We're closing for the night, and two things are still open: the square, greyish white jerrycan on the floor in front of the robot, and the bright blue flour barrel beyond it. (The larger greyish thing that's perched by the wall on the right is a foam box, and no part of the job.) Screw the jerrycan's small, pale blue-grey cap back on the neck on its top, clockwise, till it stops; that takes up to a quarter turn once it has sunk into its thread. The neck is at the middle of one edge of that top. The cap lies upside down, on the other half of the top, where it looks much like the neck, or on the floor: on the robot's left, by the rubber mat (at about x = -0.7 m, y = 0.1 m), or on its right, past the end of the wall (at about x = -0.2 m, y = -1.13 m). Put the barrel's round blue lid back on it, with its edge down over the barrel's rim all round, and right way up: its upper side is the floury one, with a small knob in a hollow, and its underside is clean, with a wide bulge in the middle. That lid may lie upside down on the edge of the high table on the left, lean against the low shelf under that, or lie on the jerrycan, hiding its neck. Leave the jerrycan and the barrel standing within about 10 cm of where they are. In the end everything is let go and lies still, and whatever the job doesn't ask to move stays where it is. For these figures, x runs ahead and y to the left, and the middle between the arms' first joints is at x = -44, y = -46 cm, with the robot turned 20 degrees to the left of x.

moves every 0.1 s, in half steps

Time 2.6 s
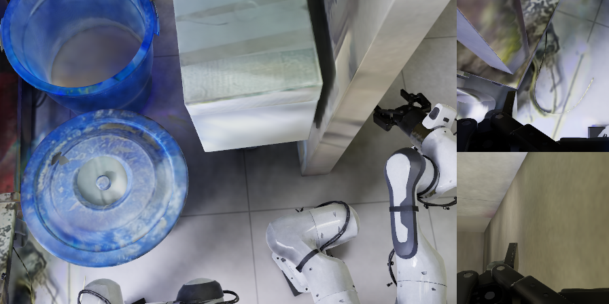C573 R612855401464553576410500457088e594835241 L358854252478589541590502544088e489820244

L505498506497506501500
L512496511496512502500
L526490525492528502500
L537486535488540504500
L544480549483556503500
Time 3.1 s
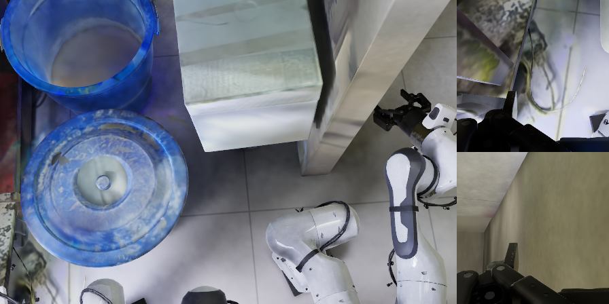C573 R612855401464553576410500457088e594835241 L364851258486591539598507520088e489820238

L548478557482568505500
L547478563481574504500
L538478565482576505500
L533480566485576504500
L529480563487578505500
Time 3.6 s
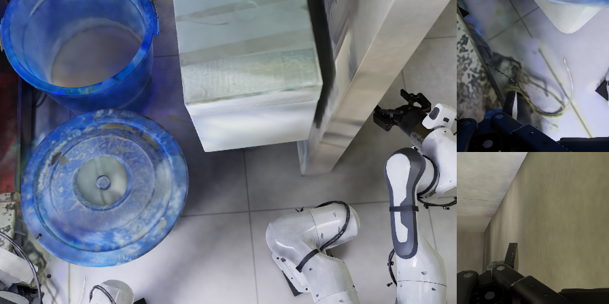C573 R612855401464553576410500457088e594835241 L375846275504596528586511450088e481815221

L527480560490578508500
L528480558494578508500
L528480555499578509500
L529482553500578510500
L529482553504578512500
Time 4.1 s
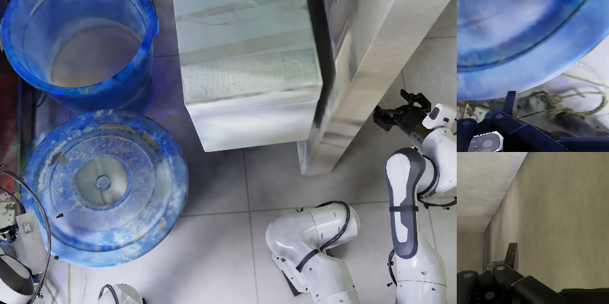C573 R612855401464553576410500457088e594835241 L383841291513597519528515405088e466807208

L530482552507576512500
L530482552508576513500
L531482550508576513500
L532482549510576514500
L533482547513576513500
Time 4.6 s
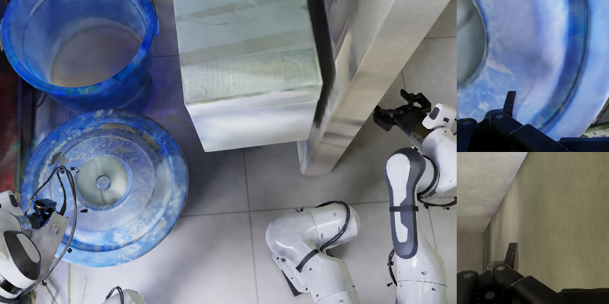C573 R612855401464553576410500457088e594835241 L393837304514597518456522413088e452803200

L535482545514576515500
L533484547514576515500
L535482548514576515500
L538482547514576515500
L538482547515576517500
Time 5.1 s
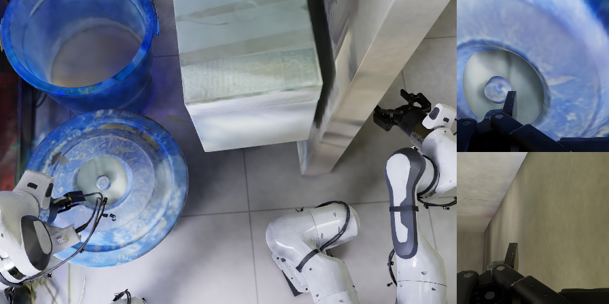C573 R612855401464553576410500457088e594835241 L402832315514597521411522461088e439801196

L538484547515576517500
L536484546514574515500
L536484546514570515500
L529486539513558513500
L526490530509546511500
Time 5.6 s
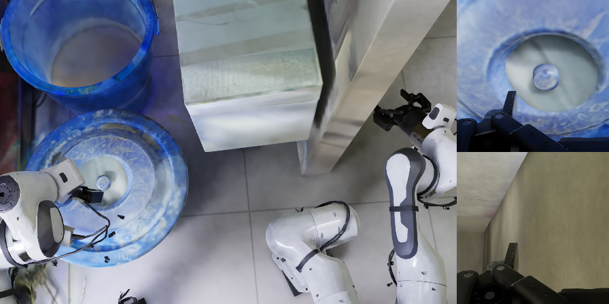C573 R612855401464553576410500457088e594835241 L412828327515596525404508526088e426798198

L514494519505530506500
L508496513505518503500
L503498507503510502500
hold
hold
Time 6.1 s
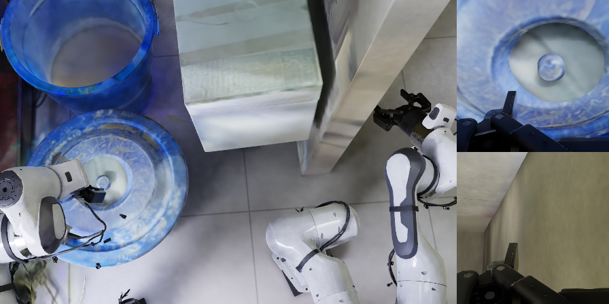C573 R612855401464553576410500457088e594835241 L414827329516595526409504542088e423797199

hold
L501510503503500499500
L504518505
L510542510511500495500
L517558514516500491500
L519570515518498491500
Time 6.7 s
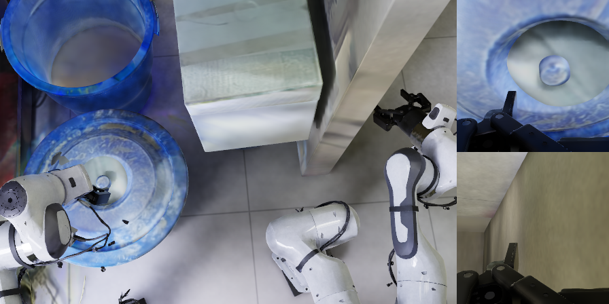C573 R612855401464553576410500457088e594835241 L416836332519592533409504542088e423800195

L519566515514498493500
L516552516509500497500
L513544516506500499500
L509534516
L510530514
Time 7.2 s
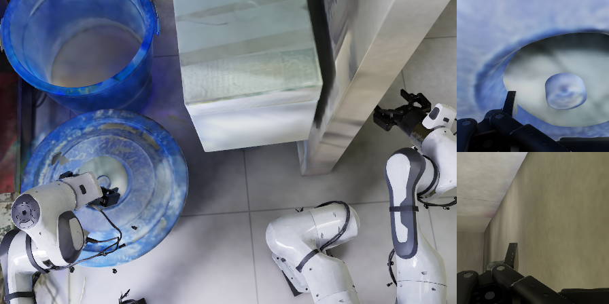C573 R612855401464553576410500457088e594835241 L419848335521590539409504541088e423802191

L507522512
L506514509
L502504504
hold
hold
hold
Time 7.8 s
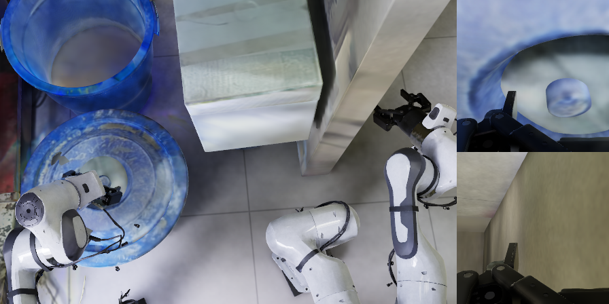C573 R612855401464553576410500457088e594835241 L420851337521590539409504541088e423801192

L502500501501500498460
L502500501500500500460
L500500500500500500460
L500500500500500500460
L498498499500500500460
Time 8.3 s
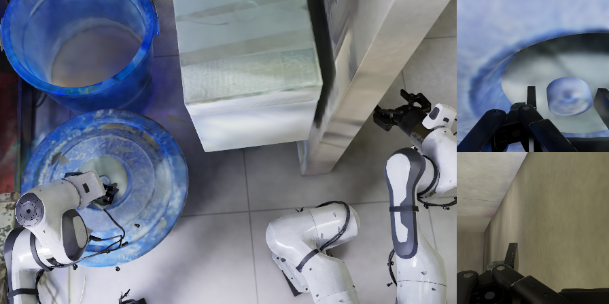C573 R612855401464553576410500457088e594835241 L420851337521590539409504541051e423801192

L500498500500500500460
L500498500500500500460
L501500498498500499461
L500482500498500499461
L500464500500500500461
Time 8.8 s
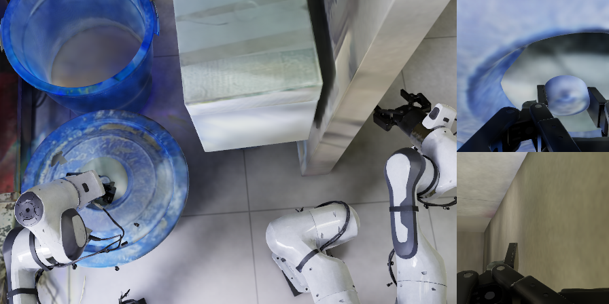C573 R612855401464553576410500457088e594835241 L420849337522590538409504542039e423801193

L497436505
L494422508
L477426538503494502490
L461434568507490504490
L450452602505486506490
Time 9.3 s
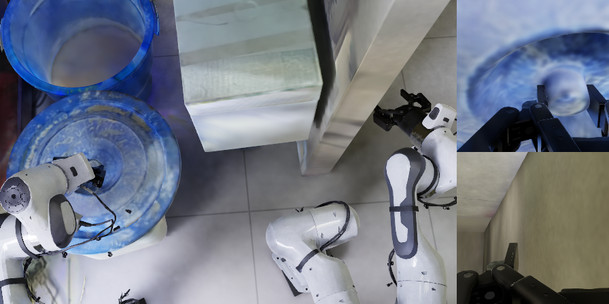C573 R612855401464553576410500457088e594835241 L415833346518589542407501537039e423796202

L450460616504486505490
L457470628502484504490
L463476632502484501490
L472482633502482501490
L474486635503482499490
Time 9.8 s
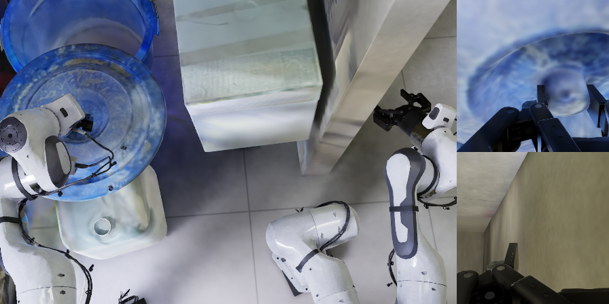C573 R612855401464553576410500457088e594835241 L405829379510589545403500523039e421785232

L474492635503484499490
L474492635504484501490
L476490636506482499490
L478490635507482500490
L477494637509482501490
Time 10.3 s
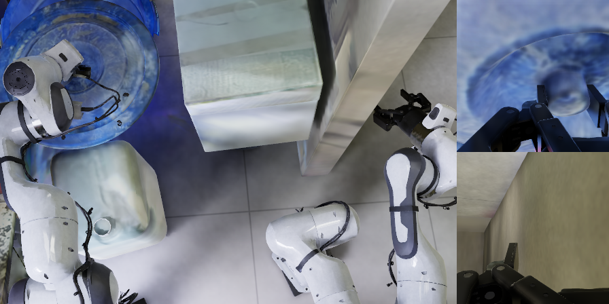C573 R612855401464553576410500457088e594835241 L399830414504587550400500508039e418787263

L474496637512482501490
L478498635513484502490
L477498630513484502490
L481498610513484502490
L486498592512488501490
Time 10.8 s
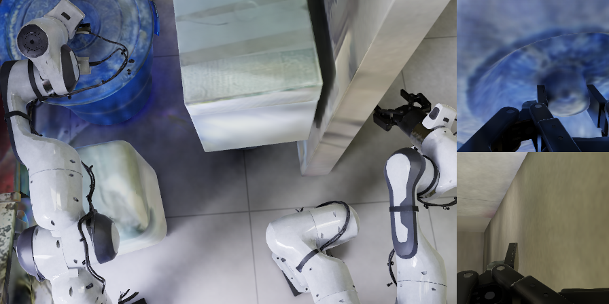C573 R612855401464553576410500457088e594835241 L394833445496581558400500494039e414799289

L491494557509492501490
L493492536507494500490
L495490514
L498490506
L499490502
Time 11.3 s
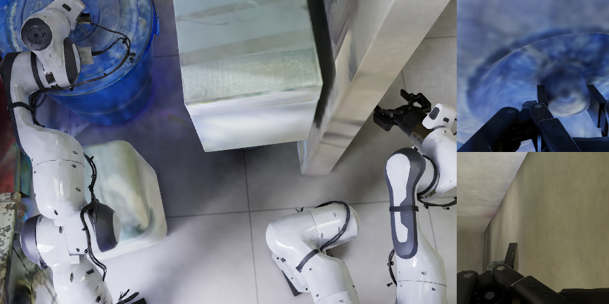C573 R612855401464553576410500457088e594835241 L393833452495579561400501491039e414804296

L499490502
L499490502
L500494500
hold
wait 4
L502504501
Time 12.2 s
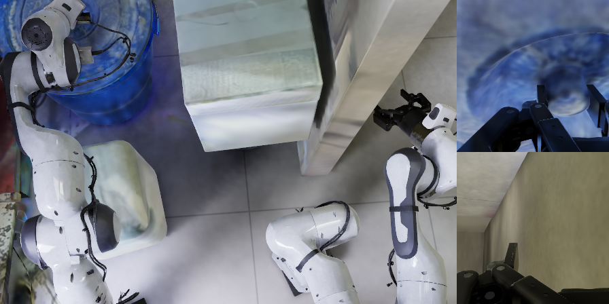C573 R612855401464553576410500457088e594835241 L393832452494579561400500490039e414804295

L502510501
L503524502503500502490
L503534502
L504536501503500502490
L503530499
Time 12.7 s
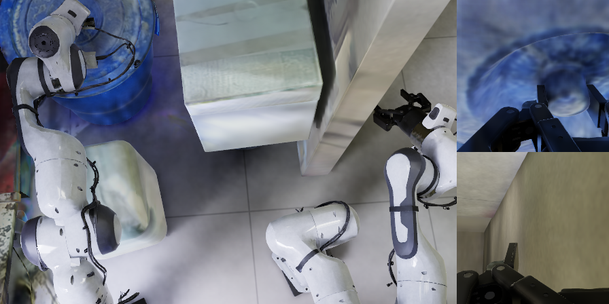C573 R612855401464553576410500457088e594835241 L394839452493578563400499490039e414803295

L499520504
L499516509
L499512516498500499490
L498510521496500499490
L499512516493500500490
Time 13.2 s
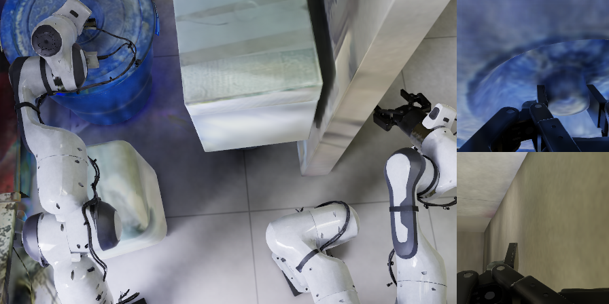C573 R612855401464553576410500457088e594835241 L393844454493579560401499490039e414805297

L499510512494502498490
L500508510496502499490
L502510508494502498490
L502512508
L502514508496502499490
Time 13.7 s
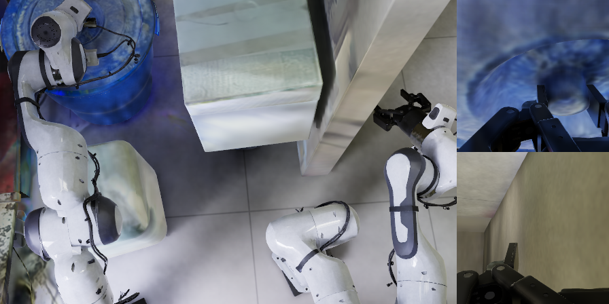C573 R612855401464553576410500457088e594835241 L393847454494583555400499490039e414809300

L503514507
L504516505496502499490
L502518504
L502520504
L504520505
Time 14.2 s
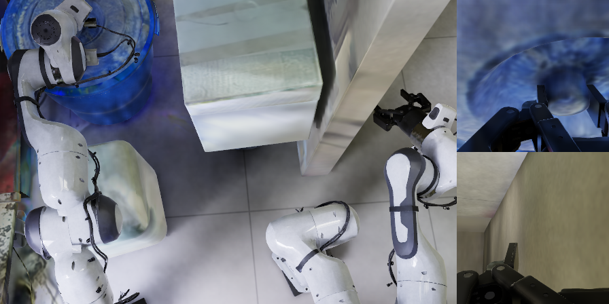C573 R612855401464553576410500457088e594835241 L393848454494584554400499490039e413809301

L502518504
L502518504
L502518504
L502518504
L502518504
L502518504
L502518504
L502518504
L502518504
L502518504
L502518504
L502518504
R505508496498496499500 L502514504498500499540
R510518492498494496500 L501510503498500499540
R523540484496484492500 L500504500498500499540
R529556479495478489500 L499498497498502499540
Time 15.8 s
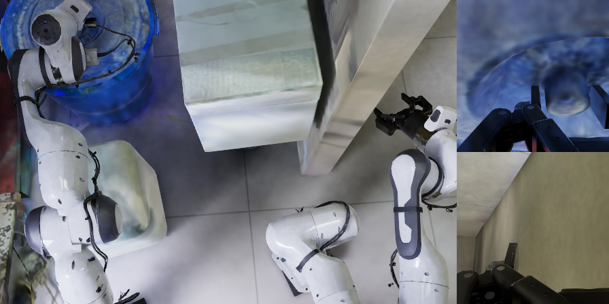C573 R614860398460557572413503450088e596836241 L393847455494584554400499490054e413809301

R541580468492468487500 L501466481498502499538
R550594462491462484500 L503442463498500499529
R556604453490456483500 L514434444495500494520
R557604454491456484500 L522446435491498492511
R557604452491456484500 L543472423487494479500
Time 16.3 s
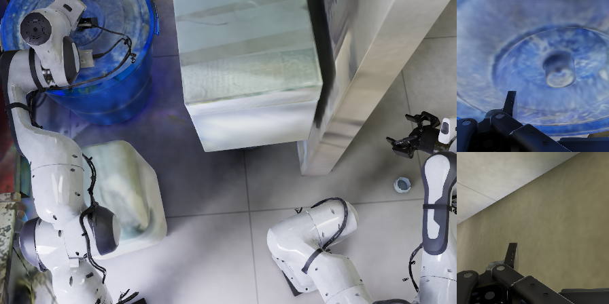C573 R627886387447568550438509422088e606839247 L396832443497586552401503488088e414801292

R556606449491456484500 L558490407484492470500
R558604447490454486500 L571502391480492465500
R556604449490454486500 L571504389479490464500
R558604450491452489500 L575504389479490464500
R558604447491452489500 L572504390479490464500
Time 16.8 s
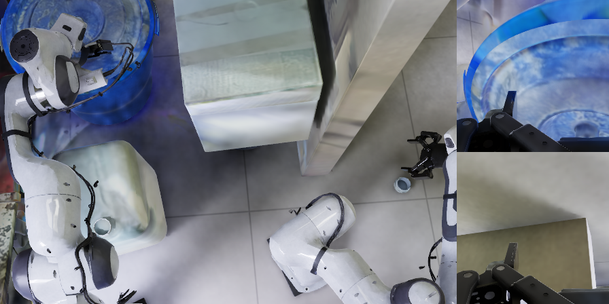C573 R639911374441577523473509404088e618841256 L412830419518590539407528477088e416791275

R559600446490452490500 L571502389479490464500
R555594448490454490500 L571502389479490464500
R546578457492462494500 L571500389480492465500
R539564464493470496500 L572500387480492465500
R526538476495480497500 L572500387479492464500
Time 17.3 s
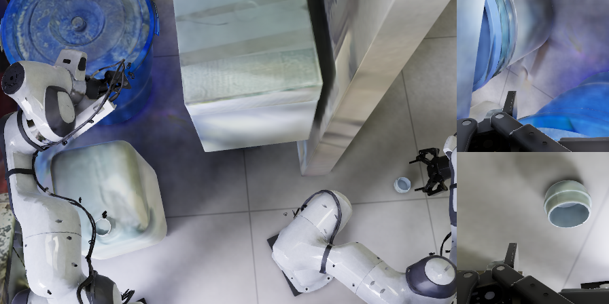C573 R652934361444582494512501401088e628845269 L433829387546585524425552459088e421785253

R515524486497488498500 L574500388478492465500
R506508495498494499500 L575500394479492464500
R505504496 L579496394479494464500
L582498396477496463500
L586496401475496462500
